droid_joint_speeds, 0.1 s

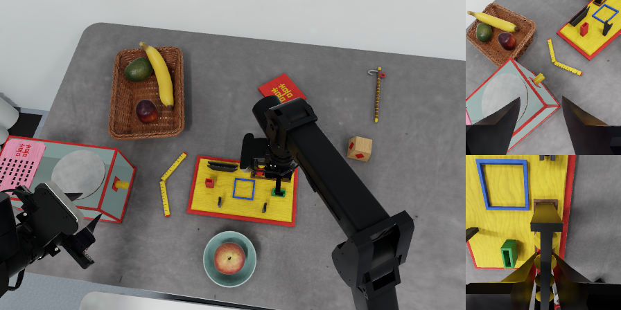R joints 30 139 128 -80 3 -59, 407 -81 59, -1 -5 -100, 100 -1 -1, 17. L joints 8 48 53 -56 16 49, 234 288 211, 62 -18 -76, -60 -73 -32, 49. Camera 144 5 765, 38 4 -92, 11 -99 0

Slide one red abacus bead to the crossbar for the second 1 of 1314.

[0.00, 0.03, 0.13, -0.11, 0.00, 0.00, 0.87, 0.00, 0.00, 0.00, 0.00, 0.00, 0.00, 0.43]
